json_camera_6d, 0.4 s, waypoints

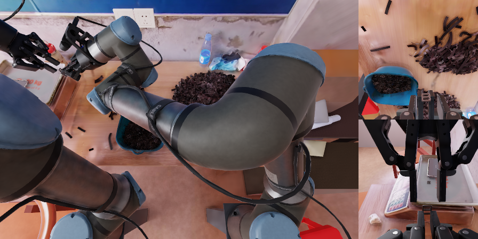R -400 -170 608, -87 22 45, 0 -90 44, 11. L -427 -182 583, 50 38 78, 0 -90 43, 28. Camera 757, 0 -44 -90
{"right": {"position": [-0.400, -0.170, 0.608], "rotation": [-0.497, -0.379, -0.781, -0.003, -0.899, 0.438], "gripper": 0.011}, "left": {"position": [-0.427, -0.182, 0.583], "rotation": [-0.867, 0.214, 0.450, 0.003, -0.901, 0.434], "gripper": 0.028}}

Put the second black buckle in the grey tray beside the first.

{"right": {"position": [-0.400, -0.169, 0.607], "rotation": [-0.503, -0.375, -0.779, -0.002, -0.900, 0.435], "gripper": 0.000}, "left": {"position": [-0.421, -0.177, 0.591], "rotation": [-0.867, 0.214, 0.451, 0.004, -0.901, 0.435], "gripper": 0.028}}
